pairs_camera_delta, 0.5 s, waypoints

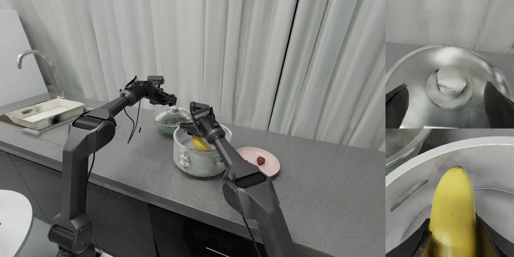R 21 19 789, -5 26 96, 98 19 0, 33. L -122 -129 890, 29 8 95, 94 16 -30, 72. Camera 517, 0 -87 -49

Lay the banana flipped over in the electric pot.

R: position x=+1 y=-53 z=-30 rotation rx=+3.1 ry=-9.0 rz=+15.3 grip=-6 | L: position x=+11 y=+1 z=-22 rotation rx=-2.2 ry=+3.4 rz=-4.1 grip=+1
